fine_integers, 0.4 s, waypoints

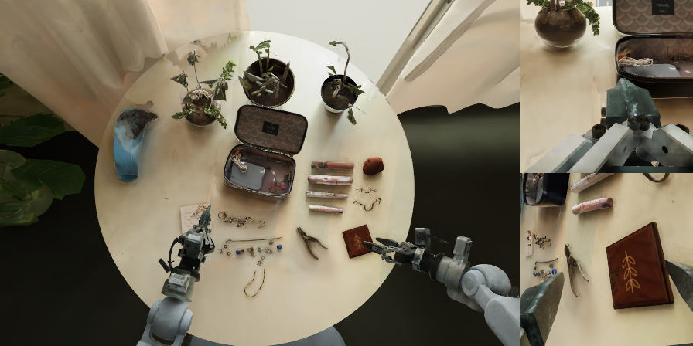R 395 -209 49, 26 81 -53, 26 -58 -77, 83. L 416 225 98, 95 -12 -27, -13 -99 -1, 0. Camera 269 71 1353, 20 3 -98, 15 -99 0
39461,-20860,4918,-21552,-1462,-4390,8301,41642,22528,9773,24466,-1603,18490,0

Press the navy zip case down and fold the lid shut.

40093,-21869,6961,-21585,-1447,-4385,8327,41644,22532,9756,24476,-1620,18503,0
